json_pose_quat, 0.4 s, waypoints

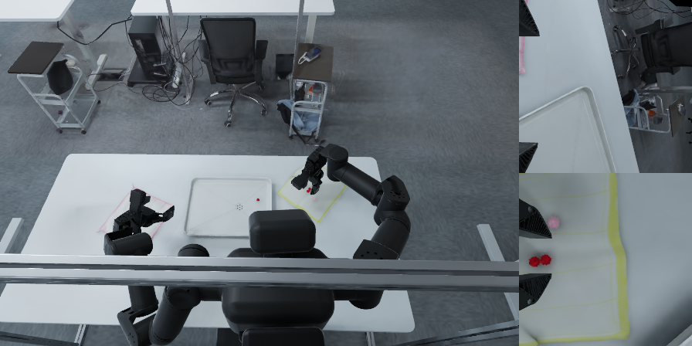R 521 -164 45, 0 0 -100, 69 72 0, 41. L 378 446 165, 77 -28 -58, -36 -93 -3, 108. Camera -194 29 1246, 55 2 -83, 2 -100 -1
{"right": {"position": [0.521, -0.164, 0.045], "rotation": [0.000, -0.372, -0.928, -0.002], "gripper": 0.041}, "left": {"position": [0.378, 0.446, 0.165], "rotation": [0.070, 0.871, -0.172, 0.454], "gripper": 0.108}}

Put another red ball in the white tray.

{"right": {"position": [0.521, -0.165, 0.045], "rotation": [-0.001, -0.371, -0.929, -0.001], "gripper": 0.040}}
